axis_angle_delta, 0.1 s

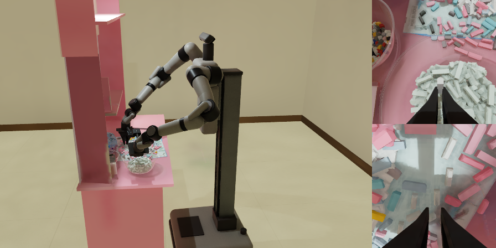R 512 -136 28, 7 2 -100, 94 34 7, 13. L 450 177 86, 17 -64 -75, -98 -17 -7, 5. Base. Camera 442 1812 850, -15 -93 -34, -99 16 0

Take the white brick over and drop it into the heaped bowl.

right position: 0.0 0.2 -0.4; rotation: 0.79 0.31 -0.53 0.2; gripper: 1.3
left position: -0.1 -0.1 -0.5; rotation: -0.65 0.53 -0.55 0.1; gripper: 0.0
base: 0.0 0.0 0.0
